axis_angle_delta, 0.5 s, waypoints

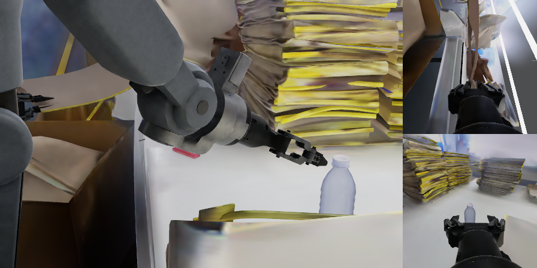R 443 -421 228, 85 18 -50, 21 -98 0, 88. L 219 463 82, 97 22 -4, 4 0 100, 18. Camera -80 -1118 603, 41 83 -37, 90 -44 0

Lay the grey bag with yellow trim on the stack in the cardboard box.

right position: 0.0 0.0 0.0; rotation: -0.72 -0.32 -0.61 0.1; gripper: 9.0
left position: 1.9 10.6 -6.0; rotation: 0.08 0.20 0.98 24.7; gripper: 0.0
